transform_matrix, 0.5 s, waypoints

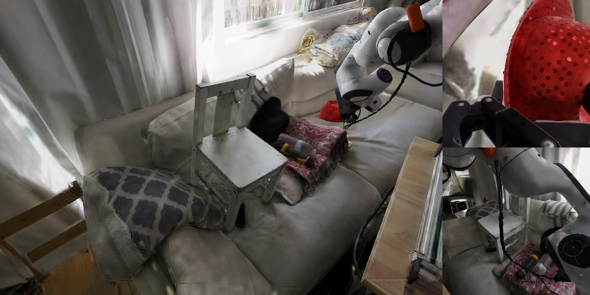R 452 -553 212, 33 -38 -86, 56 -66 51, 79. Camera 253 614 892, 52 -54 -67, -74 -67 -4
matrix: 0.759 0.560 0.333 0.452 0.651 -0.657 -0.380 -0.553 0.006 0.505 -0.863 0.212; gripper: 0.079

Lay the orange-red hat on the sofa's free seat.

matrix: 0.760 0.536 0.369 0.463 0.650 -0.625 -0.432 -0.567 -0.001 0.568 -0.823 0.154; gripper: 0.064
